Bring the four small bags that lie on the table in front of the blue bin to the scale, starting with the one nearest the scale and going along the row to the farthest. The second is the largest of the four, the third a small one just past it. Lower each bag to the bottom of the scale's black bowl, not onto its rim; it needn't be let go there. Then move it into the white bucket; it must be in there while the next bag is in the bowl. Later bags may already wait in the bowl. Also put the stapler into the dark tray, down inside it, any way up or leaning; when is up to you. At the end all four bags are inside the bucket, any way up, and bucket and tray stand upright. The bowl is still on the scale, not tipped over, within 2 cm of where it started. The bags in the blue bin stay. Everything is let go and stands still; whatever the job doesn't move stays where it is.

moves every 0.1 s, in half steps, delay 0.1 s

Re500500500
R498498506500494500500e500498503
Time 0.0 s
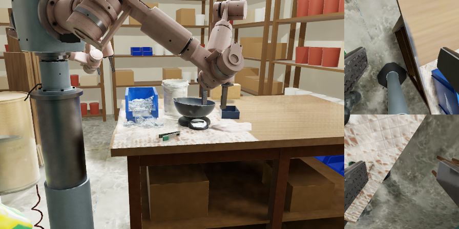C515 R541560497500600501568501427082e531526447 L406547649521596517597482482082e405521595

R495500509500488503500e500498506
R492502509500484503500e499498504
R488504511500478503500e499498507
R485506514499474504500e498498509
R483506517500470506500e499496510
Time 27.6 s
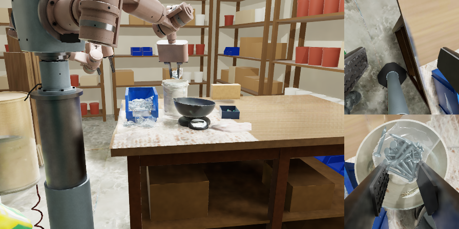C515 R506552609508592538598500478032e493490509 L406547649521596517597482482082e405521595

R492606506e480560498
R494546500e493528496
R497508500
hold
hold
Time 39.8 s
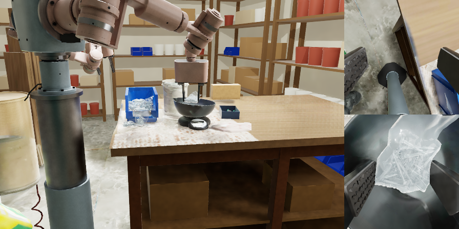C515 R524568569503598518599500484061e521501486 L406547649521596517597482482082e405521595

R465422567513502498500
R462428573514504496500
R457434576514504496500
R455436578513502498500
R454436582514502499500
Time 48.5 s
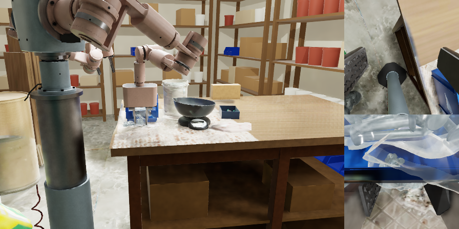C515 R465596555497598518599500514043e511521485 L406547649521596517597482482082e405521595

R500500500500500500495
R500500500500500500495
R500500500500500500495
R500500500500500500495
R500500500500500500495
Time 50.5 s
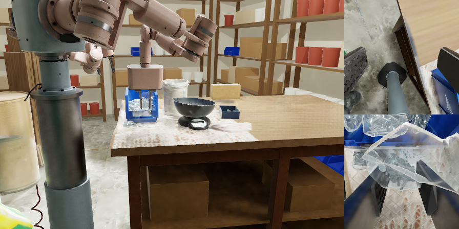C515 R474573551496598519599501514031e520508484 L406547649521596517597482482082e405521595

R595430519501512498500
R596432518501512498500
R596434518500510500500
R598436519500512500500
R598436519500514500500
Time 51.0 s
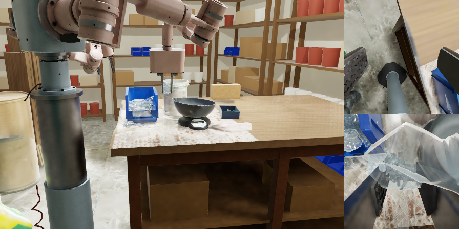C515 R499556556499598519600500505031e527496480 L406547649521596517597482482082e405521595

R585444516500510500500
R572452512500508500500
R539472507
R511490502
hold
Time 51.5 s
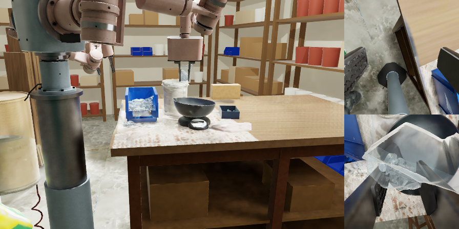C515 R516545560500598520600500498031e528488479 L406547649521596517597482482082e405521595

hold
R515542508500504503500e500524497
R549638520500510503500e498574487
R574720509498514499500e492612479
R560692489497510497500e491596476
R525594484e495546488
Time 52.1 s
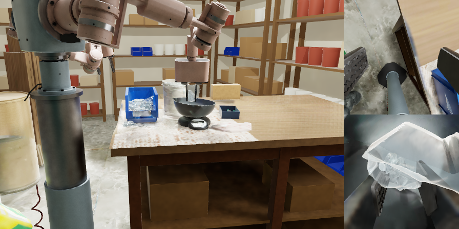C515 R526574562502598520600500492031e528500477 L406547649521596517597482482082e405521595

R504522495
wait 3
R499502502
R499504502
R498506499
R501506498
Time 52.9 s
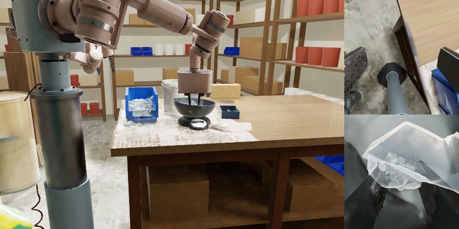C515 R528581561502598519600500491031e527506475 L406547649521596517597482482082e405521595

hold
R500504500
R500504500
R500506500
R500506500
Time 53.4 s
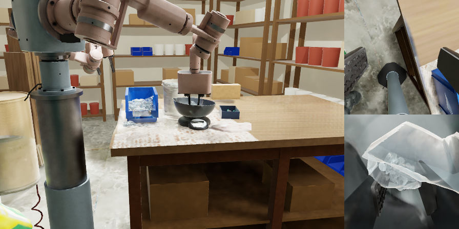C515 R528582561502598519600500491031e527506475 L406547649521596517597482482082e405521595

R498506499
R501506498
R501506498
R500506500
R500506500
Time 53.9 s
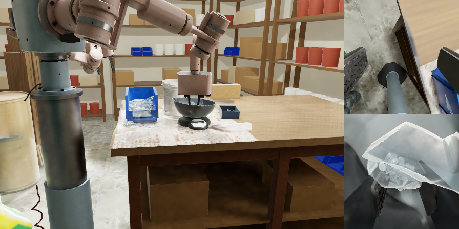C515 R528583561502598519600500491031e527506476 L406547649521596517597482482082e405521595

R500506500
R500500500
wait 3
R494478510
R489454522
R482426535506502500500
R476408545508504499500
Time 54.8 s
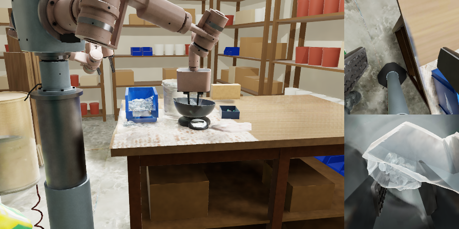C515 R527578564502598519600500490031e525503479 L406547649521596517597482482082e405521595

R471408554510504498500
R467412562510506498500
R463420569510506498500
R459426573510506498500
R457432576511504499500
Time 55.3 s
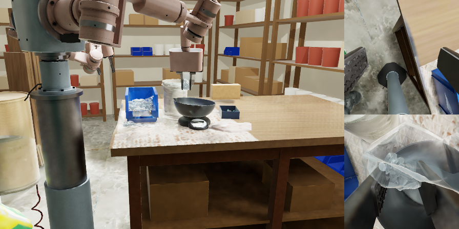C515 R518556579504596527599500485031e520492489 L406547649521596517597482482082e405521595

R454436579511504499500
R453436584510506498500
R453438581510506498500
R457444574510504498500
R463454563508504499500
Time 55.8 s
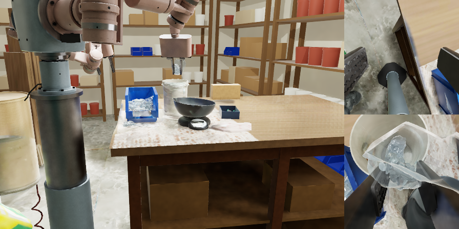C515 R508540599507593535598500479031e506481502 L406547649521596517597482482082e405521595

R477474535
R489490509
hold
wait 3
R505542510e495520503
R510632528e482566511
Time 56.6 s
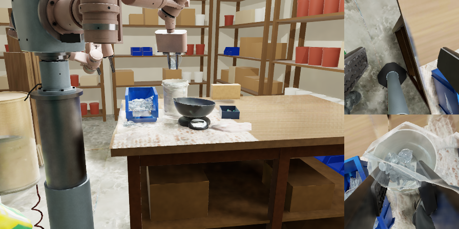C515 R504538606508592539598501478031e498479506 L406547649521596517597482482082e405521595

R509706526e468598515
R496682510e471584509
R493584499e487538502
R497518500
hold
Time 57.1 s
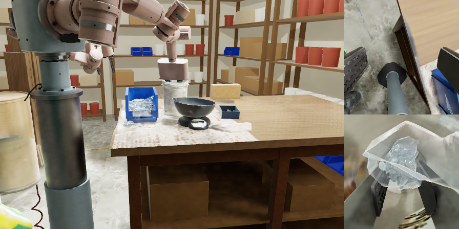C515 R506570609508592538597500478031e494492508 L406547649521596517597482482082e405521595

hold
hold
hold
R500500500501500498514
R498500499501500498509
hold
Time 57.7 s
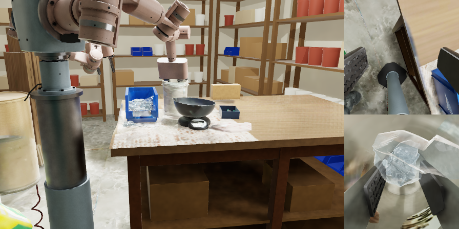C515 R505569610509592539598500478040e494492508 L406547649521596517597482482082e405521595

Re495496503
Re495496503
Re493498505
Re493500505
R500474500e497488503
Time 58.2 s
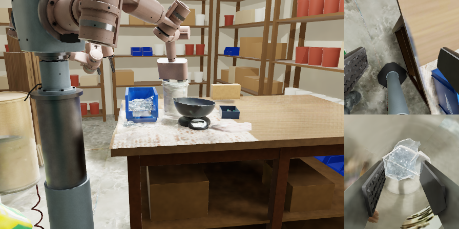C515 R506569609509592538598500478040e495492508 L406547649521596517597482482082e405521595

R498446499e500474503
R500414497
R501396493
R494400468
R485412444
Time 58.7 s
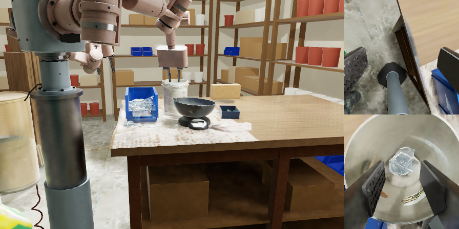C515 R505551608508592539597500478040e498485506 L406547649521596517597482482082e405521595

R486432422498496499500
R486440416498494499500
R483442410498492499500
R483442410498492499500e552496456
R483444410498494499521e544494459
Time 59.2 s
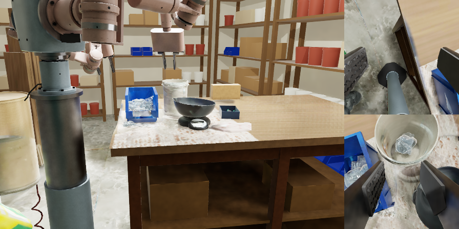C515 R499533588507592539598500481040e514482495 L406547649521596517597482482082e405521595

R480444411500494500521
R477444408500494500507
R479444409500494500500
R477444411498492499500
R477444411498494499500
